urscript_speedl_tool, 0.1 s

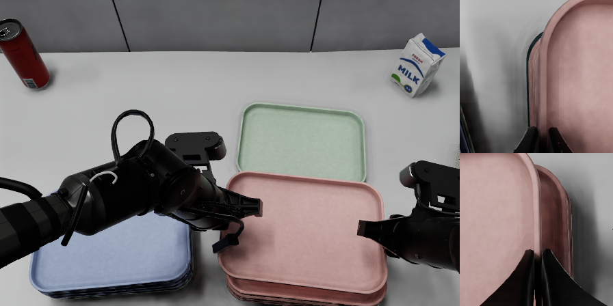R 215 608 215, -18 89 41, 96 25 -12, 4. L -18 610 240, 25 96 15, 96 -24 -11, 5. Camera 724, -1 87 50, 100 1 0

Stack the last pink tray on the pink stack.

speedl(in_tool([-0.020, 0.016, 0.012, 0.00, 0.00, 0.00]), a=5) # right
rq_move(255) # right
speedl(in_tool([-0.022, 0.007, 0.026, 0.00, 0.00, 0.00]), a=5) # left
rq_move(255) # left
